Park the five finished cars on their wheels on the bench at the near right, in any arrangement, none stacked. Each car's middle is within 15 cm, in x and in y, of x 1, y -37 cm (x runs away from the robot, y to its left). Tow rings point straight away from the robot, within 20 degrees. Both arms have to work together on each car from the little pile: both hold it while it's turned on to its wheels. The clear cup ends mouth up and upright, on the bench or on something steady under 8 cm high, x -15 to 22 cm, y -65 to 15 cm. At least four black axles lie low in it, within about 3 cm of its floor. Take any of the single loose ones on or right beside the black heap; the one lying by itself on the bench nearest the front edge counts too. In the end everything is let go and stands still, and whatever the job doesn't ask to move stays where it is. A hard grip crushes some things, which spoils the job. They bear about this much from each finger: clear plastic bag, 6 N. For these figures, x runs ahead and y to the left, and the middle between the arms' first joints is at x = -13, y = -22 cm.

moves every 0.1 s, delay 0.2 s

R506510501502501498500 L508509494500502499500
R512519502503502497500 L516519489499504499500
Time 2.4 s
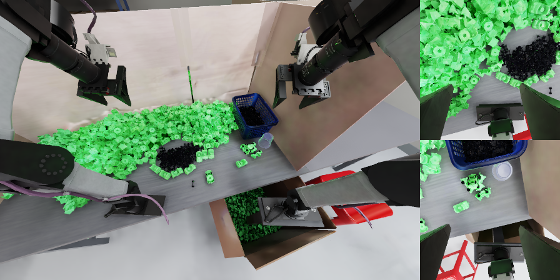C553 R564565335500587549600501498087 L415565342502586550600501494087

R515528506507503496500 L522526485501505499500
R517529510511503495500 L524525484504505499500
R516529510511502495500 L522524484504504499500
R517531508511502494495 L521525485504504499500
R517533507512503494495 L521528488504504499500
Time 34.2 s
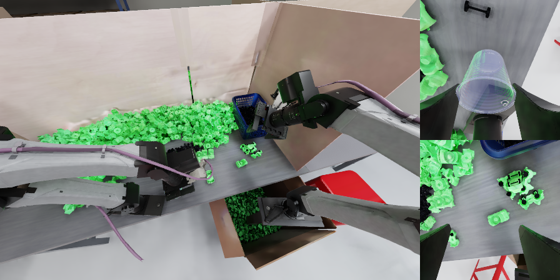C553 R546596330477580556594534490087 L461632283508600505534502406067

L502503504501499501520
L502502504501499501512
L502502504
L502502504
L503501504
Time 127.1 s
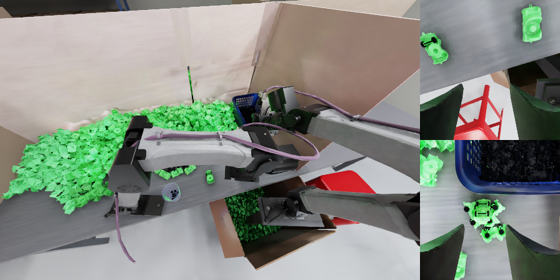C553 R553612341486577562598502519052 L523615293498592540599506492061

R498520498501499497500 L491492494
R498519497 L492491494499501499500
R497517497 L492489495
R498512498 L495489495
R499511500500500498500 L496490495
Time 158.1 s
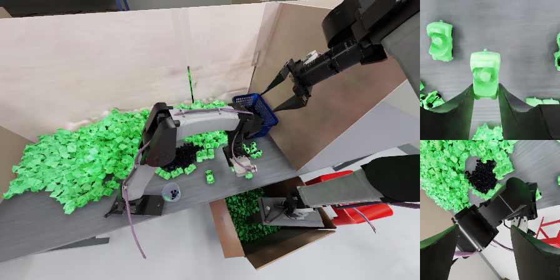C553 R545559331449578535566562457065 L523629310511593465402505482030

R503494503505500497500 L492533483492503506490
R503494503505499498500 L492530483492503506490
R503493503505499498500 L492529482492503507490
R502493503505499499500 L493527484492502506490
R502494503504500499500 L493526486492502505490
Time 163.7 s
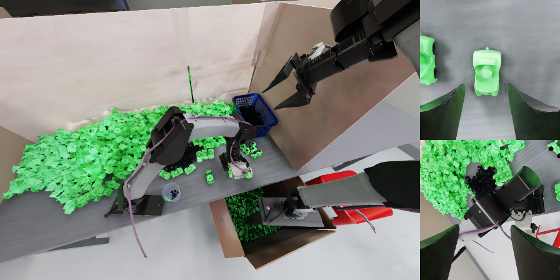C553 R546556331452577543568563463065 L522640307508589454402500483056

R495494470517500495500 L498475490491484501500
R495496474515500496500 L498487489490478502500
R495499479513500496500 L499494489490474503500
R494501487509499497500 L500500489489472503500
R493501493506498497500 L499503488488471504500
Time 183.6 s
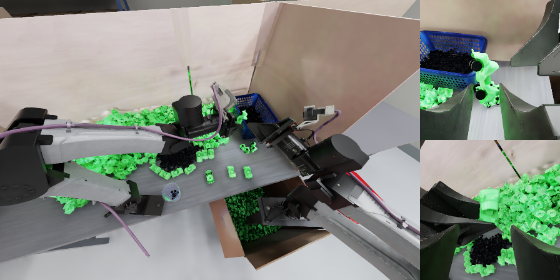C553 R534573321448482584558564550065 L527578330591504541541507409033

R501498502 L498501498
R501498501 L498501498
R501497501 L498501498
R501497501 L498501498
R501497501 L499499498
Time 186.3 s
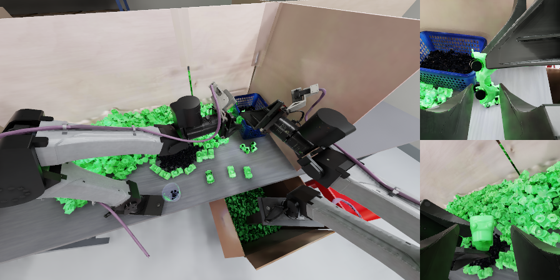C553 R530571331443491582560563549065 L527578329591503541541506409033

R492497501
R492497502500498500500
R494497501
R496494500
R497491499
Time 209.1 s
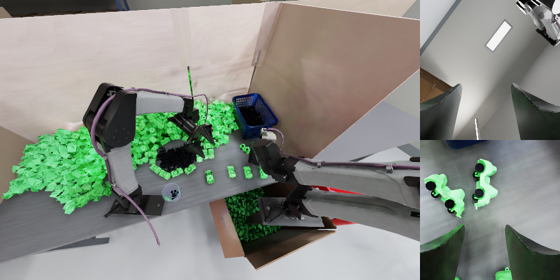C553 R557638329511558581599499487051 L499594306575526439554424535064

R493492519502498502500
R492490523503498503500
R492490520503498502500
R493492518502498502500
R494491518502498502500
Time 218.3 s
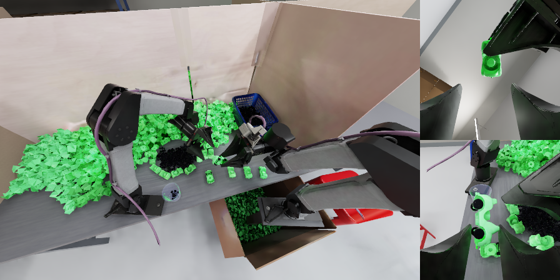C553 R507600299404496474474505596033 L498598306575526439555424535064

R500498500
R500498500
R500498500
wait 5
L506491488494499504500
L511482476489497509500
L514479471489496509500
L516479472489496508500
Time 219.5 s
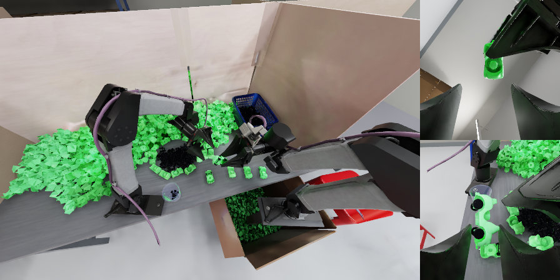C553 R507599299404496474474505596033 L499599305576527440555424535064

L512485481488497508500
L509491484487498508500
L509496486491499505500
L509496485495500502500
L507493487495500502500
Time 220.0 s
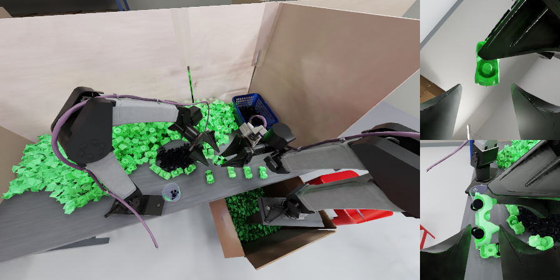C553 R507599299404496474474505596033 L503596299576529442557427539064

L505495491497500501500
L505498496499500499500
L505501498501500498500
L504501497502501498500
L503499495
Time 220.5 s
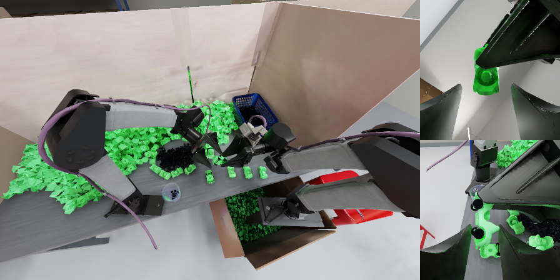C553 R507599299404496474474505596033 L505596298578528444554425538064

L502498495
L502498494
L502498494
L502497494
L502497494
L502497494
L502497494
L502497494
L502498495
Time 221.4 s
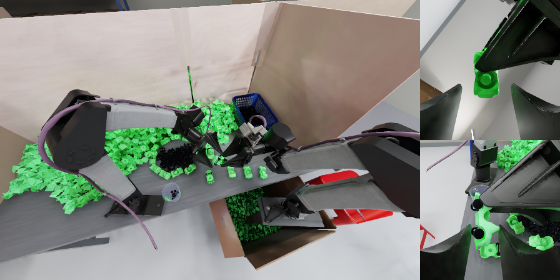C553 R507599299404496474474505596033 L506597298578528444553424537064

L501498498
hold
hold
hold
L500499499499500500460
L500499499499500500460
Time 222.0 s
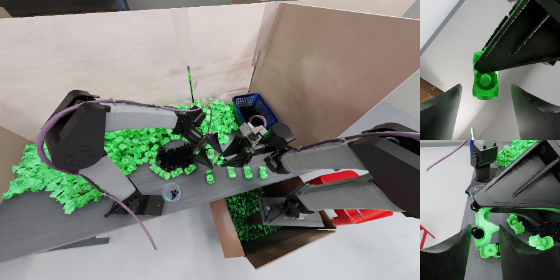C553 R507599299404496474474505596033 L506596297578528443554425537064

L500499499500500500460
L500499499500500499469
L500499499500500499470
L500499499500500500470
hold
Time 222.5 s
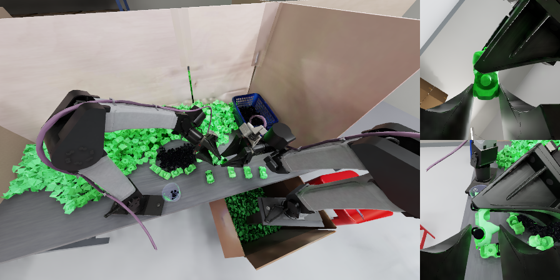C553 R507599299404496474474505596033 L506596297578528444554425537031

hold
R499495502506501502500 L502495498507502498490
R499489504512503504500 L505492496514504497490
R499489506515503505500 L505492498516504498490
R498491508516504505500 L505494501516504498490
R497493511517505505500 L503497503517504500490
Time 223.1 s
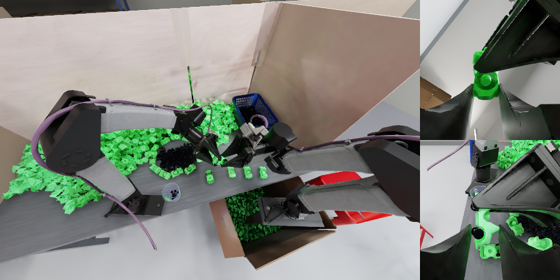C553 R507597298404496473473499596033 L506595296577531444555422531031

R496491512520506506500 L502497505519504501490
R495489513523507506500 L502496506523504501490
R495489514525507507500 L501495507525504502490
R495488515527508507500 L500495508526504503490
R495488516527508507500 L500495510526504503490
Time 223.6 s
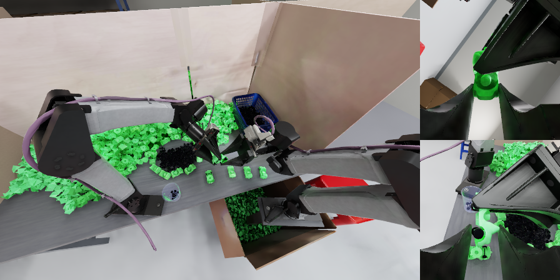C553 R506596299403497474475482595033 L506593296573543448559421516031

R496487516527508507500 L500494510526504503490
R496487517527508507500 L500493511526504503490
R496487516527508507500 L499493511526504503490
R496487516526509507500 L499492511526504503490
R496487516526509506500 L499492512526504503490
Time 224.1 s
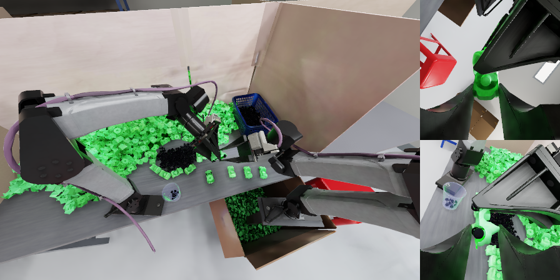C553 R505593301403497477481454587033 L505591298568561459564424491031

R497488516526509506500 L499491513526504503490
R497488517526509506500 L498491514526504503490
R498489516526509506500 L498490514526503503490
R498490515525509506500 L498489514526503503490
R498491515525509506500 L498488514526503504490
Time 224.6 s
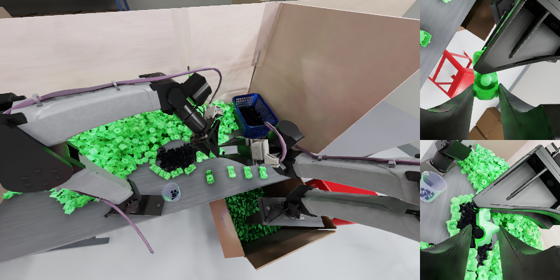C553 R504590303402496480489431571033 L503589300562575476567434468031

R498495516524509505500 L497488515526503504490
R498499516523509504500 L498488515526503504490
R498501515522509504500 L497488515525503504490
R498502515522509504500 L498487515525503504490
R499502514521509503500 L498486515525503503490
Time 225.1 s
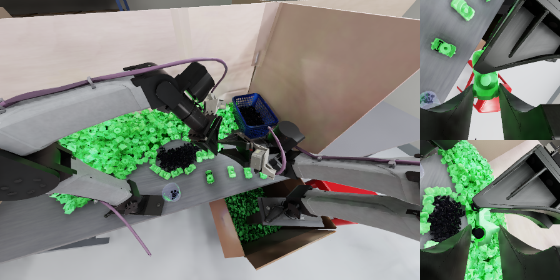C553 R503586305402494484497413549033 L502586302556583496569451447031

R499502514521509503500 L499485514525503503490
R499501513522509503500 L498487514525503503490
R499501514522509504500 L497488514525503504490
R499500514521508504500 L496491512523503504490
R499500513520508503500 L496494511521503505490
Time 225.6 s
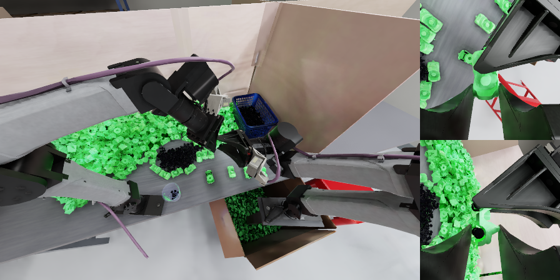C553 R501583308401491486506403522033 L500584305551584518569473433031

R500500512517507502500 L497494508518503504490
R499499512516507503500 L497494507517503503490
R499500512513506502500 L498495506513502502490
R499500512510506502500 L498495505510502502490
R499500511508506502500 L499495504508502501490
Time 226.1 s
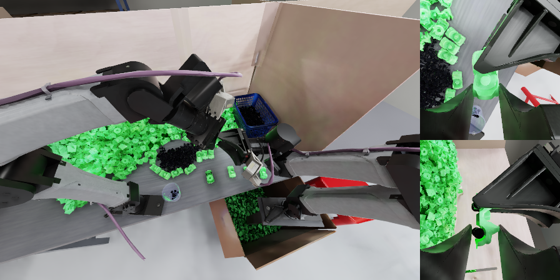C553 R501580309402488487512401499033 L499582307548581535567493426031

R499500511507506501500 L500496503508502501490
R500502509504504500500 L500498504504500500490
R501503507501503500500 L500500506501499500490
R502504506 L500502507499498500490
R502504506 L500502506
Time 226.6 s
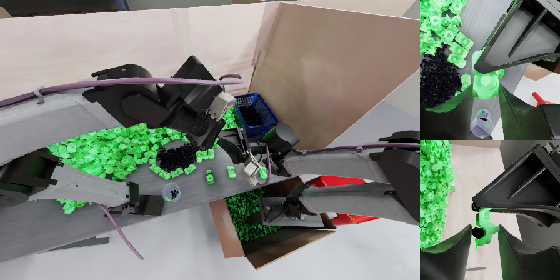C553 R500579310402487488514401490033 L499581308547578541566500424031

R502504506499503499500 L501502505
R502504506 L501502505
R502504506 L501502505
R502504506 L501502505
R502504506 L501502505
R502504506 L501502505
R502504506 L501501505
R501503505 L501501504
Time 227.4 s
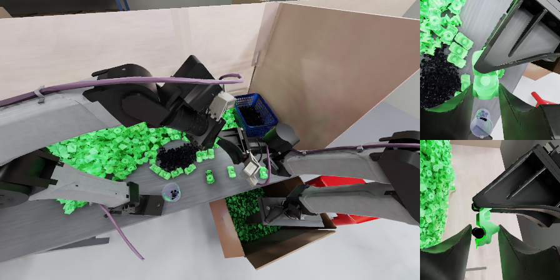C553 R500580310402487488514401491033 L499581308547579540565499424031

R501503504 L501501503
R501503503 L501501503
R501503503 L501501503
R501503503 L501501503
R501503503 L501501503
R501503503 L501501503
R501503503 L501501503
R501503503 L501501502
R501502502
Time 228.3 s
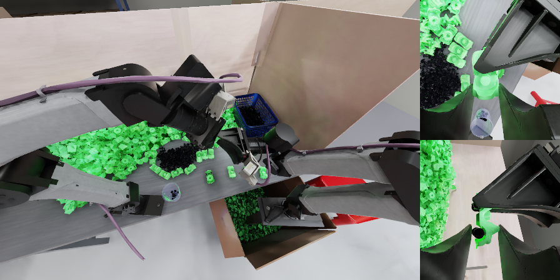C553 R500580310401487489514401491033 L499582308547579539565499424031

R500502502
R500502502
R500502502
R500502502
R501502501
R500502501
R500502501
R500502501
R500502501500500500528
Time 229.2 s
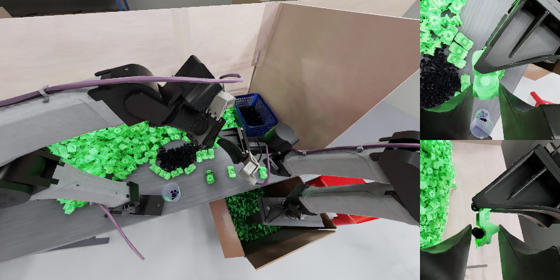C553 R500580311401488490513401491033 L499582309547579540566499425031

R500502500500500500528
R500502500499500500517
R500502500 L499497499
R500502500 L499497499
R500502500 L499497499
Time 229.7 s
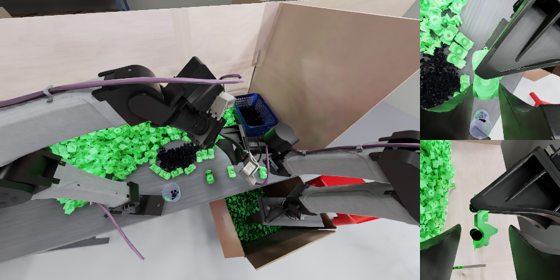C553 R500580311401488490514401490060 L499583309546579540567499426031

R500502500 L499497499
R500503501 L499497499
R513506501497500499500 L497496498501502500490
R525510501495499498500 L496494496502503500490
R529504509490500498500 L489494498502500499490
R527496513486500498500 L483494500502497499490
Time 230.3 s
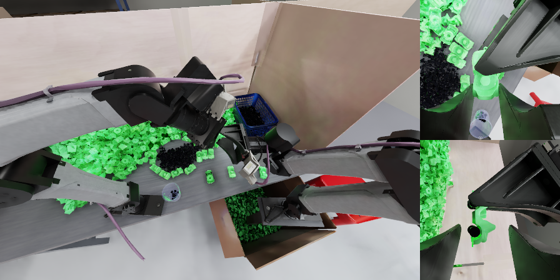C553 R503579313401487492514402488060 L499583309546579540567499426031

R521490513487500499500 L480495500501496499490
R519485518486501500500 L488514502500491502490
R518482525484503501500 L498532505499487504490
R516482525484504501500 L504539505498485505490
R516482524484504501500 L511542508498483504490
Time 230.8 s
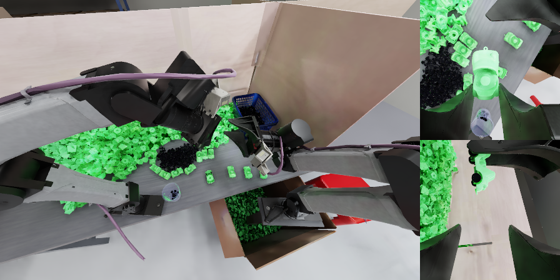C553 R513578321401487500513401501060 L496581310546577544570499429031

R517481524486504501500 L516542510499482503490
R517481524487504501500 L516541511499481502490
R517483527485505500495 L519539512499480501490
R518485530484505500495 L523535513500480499490
R517484527487505501500 L522530512501481499490
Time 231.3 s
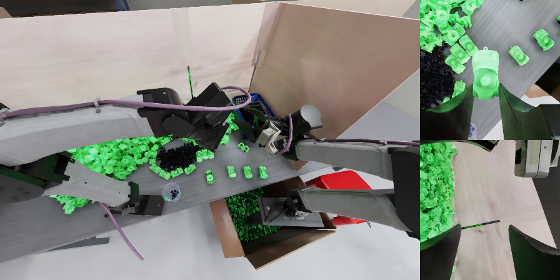C553 R520573334402487513515403520059 L503594315534578552583500445031

R517484527488505501500 L522528512501481498490
R517488529485505501500 L525525514502481496490
R517487529486505501500 L525525514502482496490
R517486528486505501500 L524528513501482497490
R516486528486505500500 L525530513501481498490
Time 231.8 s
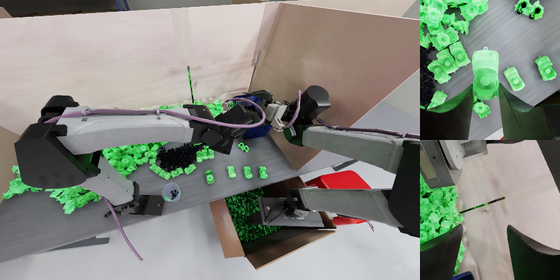C553 R528568347404491525518409537056 L512608321521578558594500465031

R516486526487505500500 L525529512502482497490
R515485524489505500500 L522532511501483499490
R513487522489504501500 L518532511500484500490
R511488520490504501500 L515530510500486501490
R509491515492503501500 L508528507500490501490
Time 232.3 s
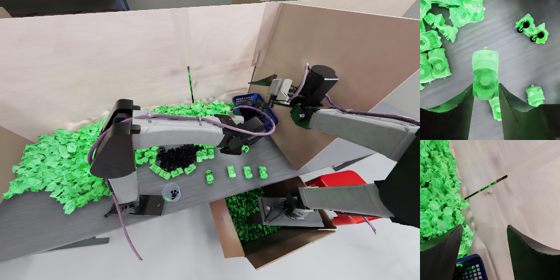C553 R534564359406498534521419554056 L522622328508579561599500488031

R506493510495502500500 L502525505501494501490
R504494507496501500500 L499521503501496502490
R504495506497501500500 L497520502500497503490
R504494506 L495521501500498504490
R503495504 L496516500500499503490
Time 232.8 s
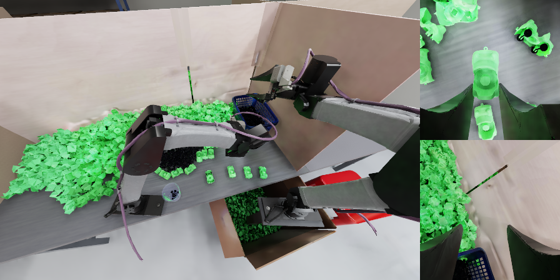C553 R536563362407501536523424561056 L525630329503579561600500495031

R502496503 L497514501
R502496503 L495516501
R502496502 L494519501500499502490
R502496502 L492521501499499503490
R502496502 L489520500499499505490
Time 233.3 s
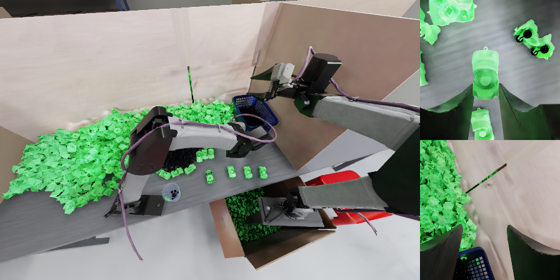C553 R536562363407502537523424561056 L526632330504579562600499496031

R501496501499500500500 L489518500499499505490
R501496501 L489516500499499505490
R501497501 L489515500499499504490
R501497501 L489515500499499504490
R501497501 L489515500499499505490
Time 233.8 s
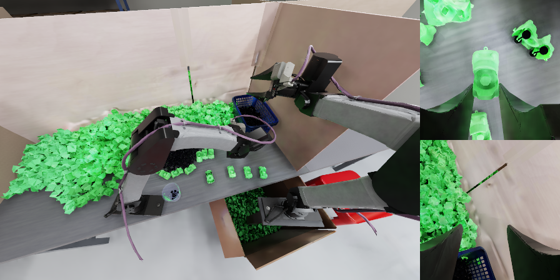C553 R536562363407502537523425562056 L527634330504578562600498496031

R501497501 L489514500499499505490
R501497501 L489514500499499504490
R501497501 L489514500499499504490
R501498501 L489514500499499504490
L489513500499499504490
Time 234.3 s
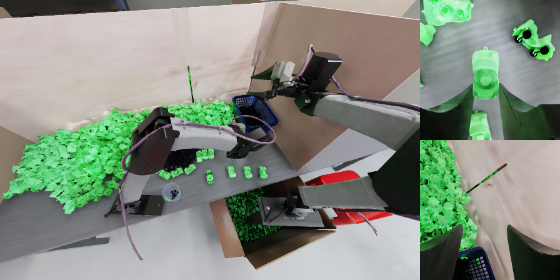C553 R537561363407502537523425562056 L527634330504578562600498496031

L490513500499499504490
L489513500499499504490
L489513500499499504490
L489513500499499505490
L490513500499499504490
L490513500499499504490
L490512500499499504490
L490513500499499504490
L490513500499499504490
L490513500499499504490
L490512500499499504490
L490512500499499504490
L491511501499499504490
L491511501499499504490
L491511501499499504490
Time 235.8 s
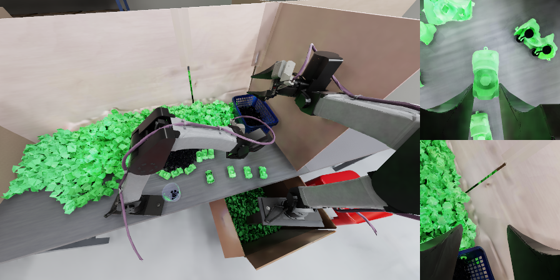C553 R537561364407502537523425562056 L526635330504579562600499496031

L492510501499499504490
L492509500499499503490
L493508500499499503490
L494506500
L494505500
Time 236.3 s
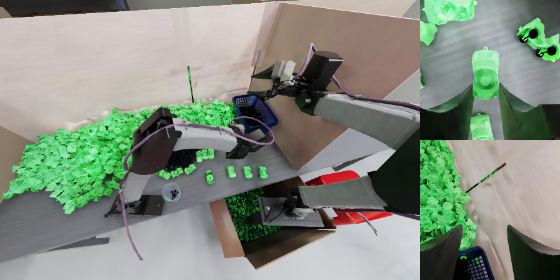C553 R537561364407502537523425562056 L526636330502579561600500496031

L494509499499499503490
L493512499499499504490
L492516498498499504490
L493517497498499504490
L493517497498499504490
L493517497497499504490
L494514497498499503490
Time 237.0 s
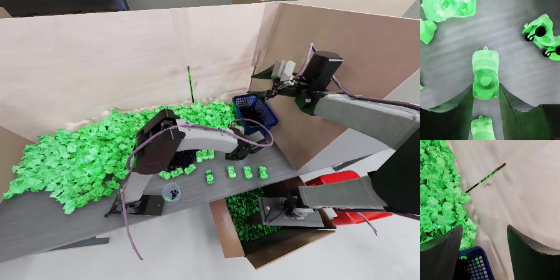C553 R537561364407502537523425562056 L525639330500580560600503496031

L495509498498499502490
L496506498498499502525
L496505498498500502525
L497505498499500501522
L499505498
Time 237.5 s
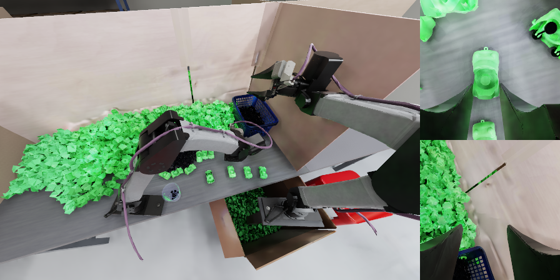C553 R537561364407502537523425562056 L523642329497580560600506497054

L498505498
L498505498
L498505498
L498505498
L498505498
R499503491498501501500 L501491499499499498500
R499506482495502501500 L504476500499499496500
R498507480494502501500 L505472501500499496500
R497511470490504502500 L506460505500499494500
R496518463485506503500 L507449509500499492500
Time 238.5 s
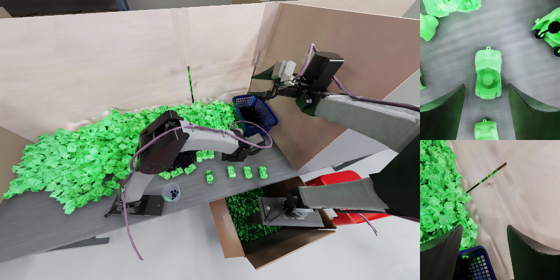C553 R537561362407502538524426563056 L522641329496581559600507497055

R496518470487505502500 L508452509501499492500
R497519470486506502500 L501452504497500491500
R500527468482508503500 L490456496493502493500
R500526472484507502500 L490461495493502494500
R500525475485507502500 L483464490490504492500
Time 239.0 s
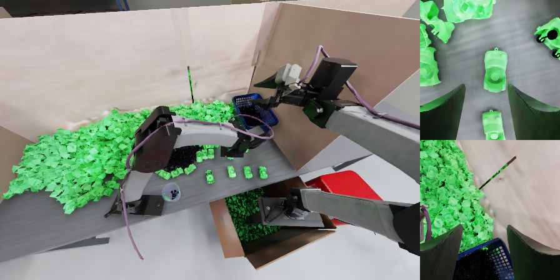C553 R538565351410507544530436571056 L520634330495583555600507498055

R501532476482508502500 L475470483485506491500
R501534477483507502500 L475474482485506491500
R501533480484508502500 L475470482484506489505
R501536481483508501500 L473469479483507489505
R501538482482507501500 L473470479483507489500
